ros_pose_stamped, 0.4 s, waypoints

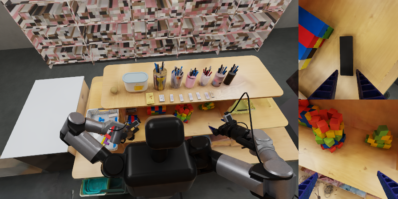R 240 -419 204, 75 30 -59, 37 -93 0, 103. L 307 156 26, 37 -23 -90, -80 -56 -19, 34. Camera -180 44 1151, 57 -4 -82, -10 -100 -2
right_pose: {position: {x: 0.2400, y: -0.4189, z: 0.2038}, orientation: {x: -0.877, y: -0.167, z: -0.443, w: 0.086}}
right_gripper: {position: 0.1034}
left_pose: {position: {x: 0.3066, y: 0.1562, z: 0.0260}, orientation: {x: 0.854, y: -0.468, z: 0.226, w: 0.012}}
left_gripper: {position: 0.0344}

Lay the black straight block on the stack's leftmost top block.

left_pose: {position: {x: 0.3070, y: 0.1565, z: 0.0194}, orientation: {x: 0.855, y: -0.468, z: 0.225, w: 0.012}}
left_gripper: {position: 0.0000}
